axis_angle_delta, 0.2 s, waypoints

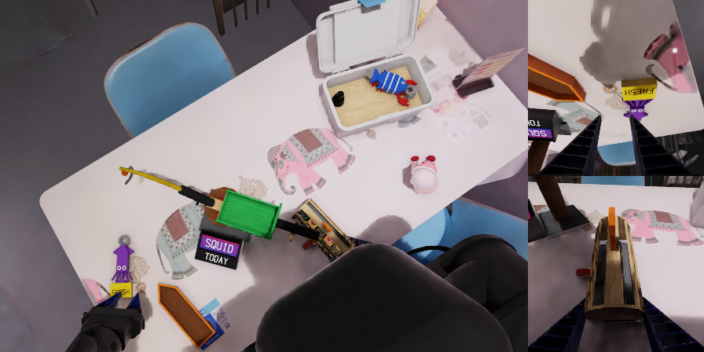R 121 -178 32, 86 13 -50, 16 -99 0, 64. L 303 293 62, 37 -28 -89, 60 80 0, 38. Camera 174 7 1014, 20 -13 -97, -55 -83 0

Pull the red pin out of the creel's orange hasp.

right position: -0.1 -0.1 0.0; rotation: 0.47 0.48 0.74 0.7; gripper: 5.1
left position: -3.8 -10.6 -0.1; rotation: -0.31 -0.08 -0.95 14.9; gripper: 3.5
